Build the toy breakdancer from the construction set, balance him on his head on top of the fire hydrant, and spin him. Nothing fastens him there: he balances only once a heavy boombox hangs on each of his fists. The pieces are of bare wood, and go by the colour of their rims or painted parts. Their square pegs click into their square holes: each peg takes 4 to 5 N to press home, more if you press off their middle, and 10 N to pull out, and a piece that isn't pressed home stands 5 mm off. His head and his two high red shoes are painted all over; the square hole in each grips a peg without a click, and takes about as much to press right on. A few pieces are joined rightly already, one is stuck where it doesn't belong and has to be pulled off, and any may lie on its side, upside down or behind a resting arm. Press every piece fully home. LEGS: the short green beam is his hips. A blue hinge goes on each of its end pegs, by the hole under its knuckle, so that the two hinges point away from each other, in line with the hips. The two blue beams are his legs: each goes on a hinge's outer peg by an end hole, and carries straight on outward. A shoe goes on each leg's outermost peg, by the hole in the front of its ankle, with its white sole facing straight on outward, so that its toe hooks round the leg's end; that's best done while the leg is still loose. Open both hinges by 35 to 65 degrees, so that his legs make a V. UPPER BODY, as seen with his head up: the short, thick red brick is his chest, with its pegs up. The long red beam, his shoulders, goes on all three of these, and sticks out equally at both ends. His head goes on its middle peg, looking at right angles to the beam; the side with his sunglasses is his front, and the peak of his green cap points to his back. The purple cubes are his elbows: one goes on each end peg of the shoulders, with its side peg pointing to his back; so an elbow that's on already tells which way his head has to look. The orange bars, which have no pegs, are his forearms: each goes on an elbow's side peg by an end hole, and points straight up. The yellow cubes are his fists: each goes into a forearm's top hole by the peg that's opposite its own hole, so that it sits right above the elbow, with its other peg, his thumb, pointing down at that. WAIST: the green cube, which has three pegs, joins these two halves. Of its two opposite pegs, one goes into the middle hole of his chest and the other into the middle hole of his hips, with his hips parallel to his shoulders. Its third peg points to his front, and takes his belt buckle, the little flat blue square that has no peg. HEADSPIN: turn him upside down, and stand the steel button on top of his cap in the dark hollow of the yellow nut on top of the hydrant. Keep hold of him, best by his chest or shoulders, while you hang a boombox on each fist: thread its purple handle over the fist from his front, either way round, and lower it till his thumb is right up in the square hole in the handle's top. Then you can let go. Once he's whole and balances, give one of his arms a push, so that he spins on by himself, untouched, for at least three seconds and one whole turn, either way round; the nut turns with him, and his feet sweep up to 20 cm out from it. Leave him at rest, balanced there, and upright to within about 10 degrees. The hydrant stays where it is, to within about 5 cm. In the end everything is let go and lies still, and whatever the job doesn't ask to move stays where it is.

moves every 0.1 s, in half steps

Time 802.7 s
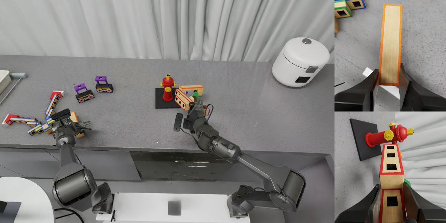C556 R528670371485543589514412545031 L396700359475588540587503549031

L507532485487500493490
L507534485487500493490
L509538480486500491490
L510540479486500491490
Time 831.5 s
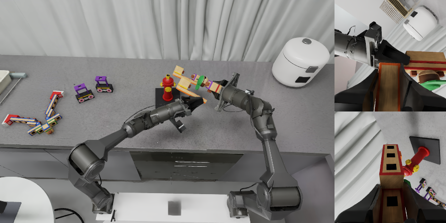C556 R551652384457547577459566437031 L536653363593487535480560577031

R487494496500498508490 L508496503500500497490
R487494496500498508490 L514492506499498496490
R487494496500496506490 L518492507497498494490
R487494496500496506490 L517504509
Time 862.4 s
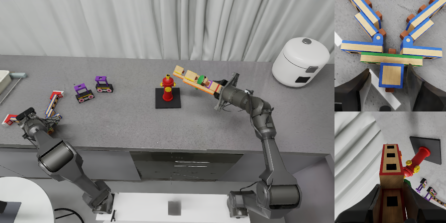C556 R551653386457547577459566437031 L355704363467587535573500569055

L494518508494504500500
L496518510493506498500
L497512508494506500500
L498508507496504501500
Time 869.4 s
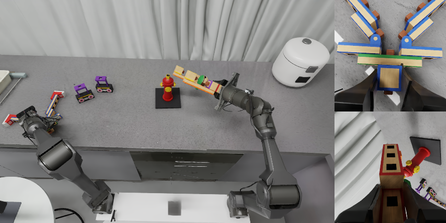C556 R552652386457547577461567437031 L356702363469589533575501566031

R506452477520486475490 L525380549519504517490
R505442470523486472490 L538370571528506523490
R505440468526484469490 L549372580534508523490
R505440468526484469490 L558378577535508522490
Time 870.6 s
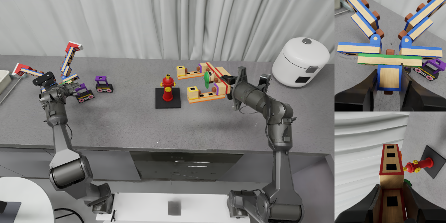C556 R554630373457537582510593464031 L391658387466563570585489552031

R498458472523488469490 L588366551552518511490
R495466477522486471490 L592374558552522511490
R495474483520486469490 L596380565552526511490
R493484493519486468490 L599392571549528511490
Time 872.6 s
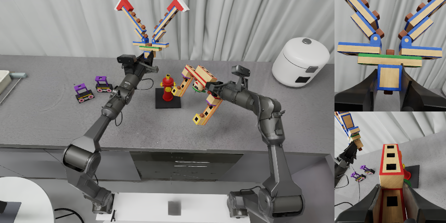C556 R542637373446542573579556526031 L486632410539494592589478460031

R471528514515480475490 L627424439544536482490
R472528511515478475490 L620424429543536481490
R473530512516478473490 L615424423541536480490
R472530511515478475490 L609424414540534478490
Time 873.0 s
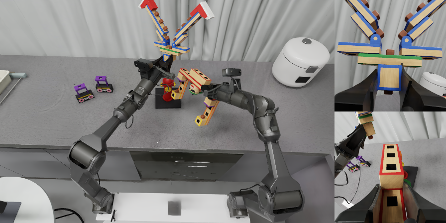C556 R538642375444544570582541540031 L505630402555481582579479442031

R470528509515478475490 L605426407540536475490
R473524507513480479490 L591430410536532477490
R476522507512482480490 L571432415532528475490
R480518505509486486490 L545450432523520481490
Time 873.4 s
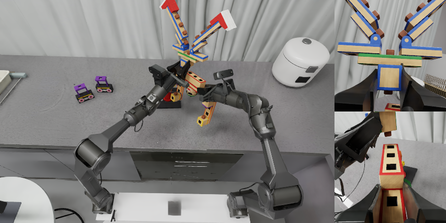C556 R535645375442546567581527552031 L521628392565470570567480429031

R482516504507488487490 L525466442517514486490
R484512501506490492490 L508474459514510489490
R487510501503492494490 L498474466513506490490
R490508501501494496490 L492458469513504488490
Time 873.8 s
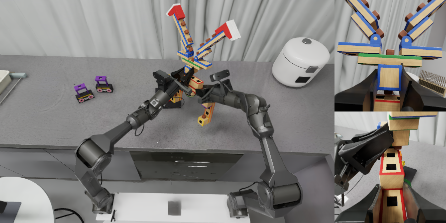C556 R534647376441547566580522556031 L524633389568472568565480427031

R489506500 L492448469514504486490
R490502498 L491440467517504486490
R492500497 L492438469517504486490
R493500498 L492436469519504485490
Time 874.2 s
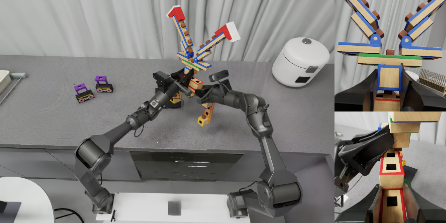C556 R533648376441547565580521556031 L524634389568473568565480427031

R493498498 L493436470519504485490
R493500498 L493436470517504483490
R493500498 L492436472516504485490
R493500498 L491436470516504485490
R493500498 L492436472516504485490
R493498498 L492438472516504485490
R493498498 L492436472516504485490
R496500499 L491436473517504483490
L491436473517504483490
L491436473516504485490
L491436473516504485490
L491436473516504485490
L491438473516504485490
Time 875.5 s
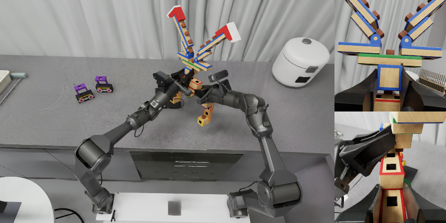C556 R533648376441547565580521557031 L524634388568473568565480427031

L491438473516504485490
L492442474516504485490
L492446477514504486490
L492448477513504488490
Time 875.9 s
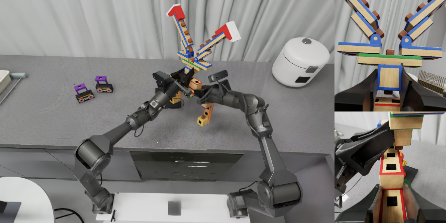C556 R533648376441547565579521557031 L524633388568471567564480426031

L493450479513504488490
L493450479513504488490
L493450479513502488490
L493450479513502488490
L493450479514502489490
L492450480514502489490
L490450481513502488490
L492456483512502489490
L493462484510502490490
L495468486510502490490
L496472487509502492490
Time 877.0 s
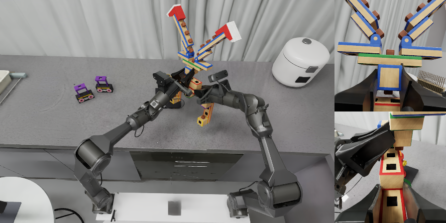C556 R533648376441547565579521557031 L524633388568471567564480426031

L496470487509502492490
L496468487510502490490
L496466487510502490490
L496466487511502492490
L496466487511502492490
L496466487510502490490
L496466487510502490490
L496466487510502490490
L496466487510502490490
L496466487511502492490
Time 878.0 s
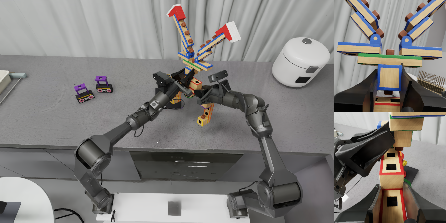C556 R533648376441547565579521557031 L524633387568470567564480426031

L496470487510502493490
L497476491506502494490
L497480491504502496490
L499480493504502496490
L497480494504502496490
L499480493504500496490
L497480494504500496490
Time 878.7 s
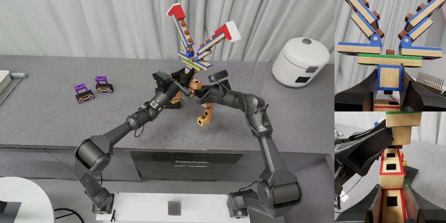C556 R533648376441547565579521557031 L524632387568468566563480425031

L497480494506500497490
L497480494504500496490
L497480494504500496490
L496480493506500497490
L497480494506502497490
L497480494504500496490
L497480494504500496490
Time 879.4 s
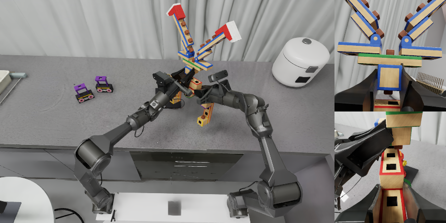C556 R533648376441547565579521557031 L524632387568468566563480425031

L497480494504500496490
L497480494504500496490
L497480494504500496490
L495480489
L492480483504502496490
L490482479
L489482474
L491482473503502497490
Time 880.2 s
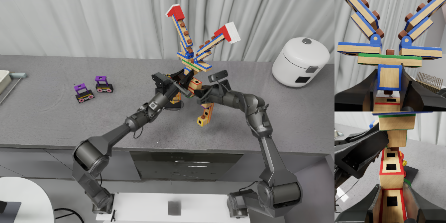C556 R533648376440547565579521557031 L523632385568469566563480425031

L493482479
L495482486
L494484491
L496488493
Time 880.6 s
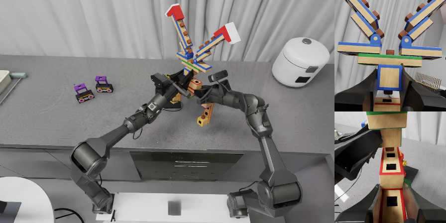C556 R533648376440547565579521557031 L523630383569468565563480425031

L497490494
L497494497
L500494497
L500494497
L497492497
L499494499
L499494499
L499494499
L499494499
L497494497
L497494497
L499494499
L499494499
L499494499
L499494499
L499494499
L499494499
L499494499
L499494499
L499494499
L499496499
L499496499
hold
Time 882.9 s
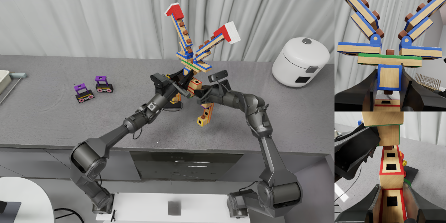C556 R533648376440547565579521557031 L522629383568467565562480424031

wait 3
L501506501
L503512500499502501490
L503514500
L504520501496502504490
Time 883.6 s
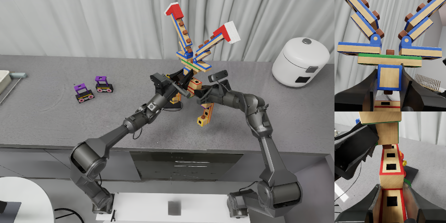C556 R533648376440547565579521557031 L522629382568466565562480424031

L504526504494500506490
L504522504496500504490
L503520503496500504490
L503518503
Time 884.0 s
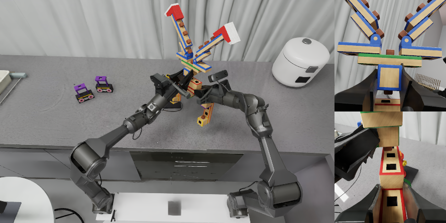C556 R533648376440547565579521557031 L522630382569467565562480424031

L503518503
L504518501
L503516503
L503514503
L504512501
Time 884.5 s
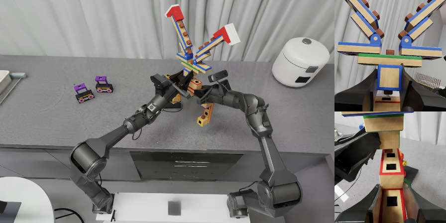C556 R533648376440547565579521557031 L522631383569468565562480424031

L504510501
L504510501
L503510503
L503510503
L503510503
L503510503
L503512503
L503510503
L501510501
L503508500
L501508501
L501506501
L503506500
L501506501
L501506501
L501506501
L501506501
L503510503
L504514504
L506516506497500503490
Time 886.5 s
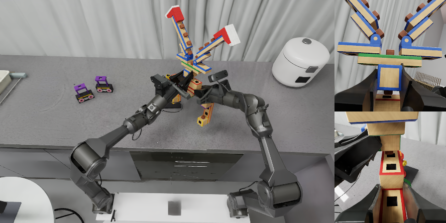C556 R533648376440547565579521557031 L523632383569469565563480424031

L506516506
L506514506
L506514506
L506514506
L506514506
L506514506
L504510504
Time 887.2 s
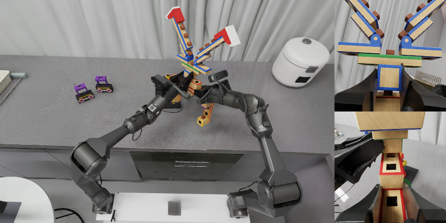C556 R533648376440547565579521557031 L523633383569469566563480425031

L503506503
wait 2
L501504499
L501508499499502501490
L501510499
L501510499
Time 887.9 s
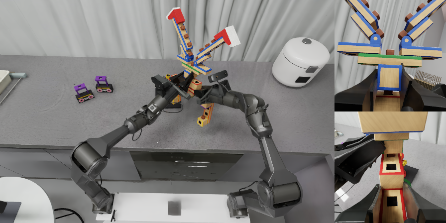C556 R533648376441547565579521557031 L523633383569470566562480425031

L501510499
L501508499
L501508499
L501508499
L501508499
L501508499
L501508499
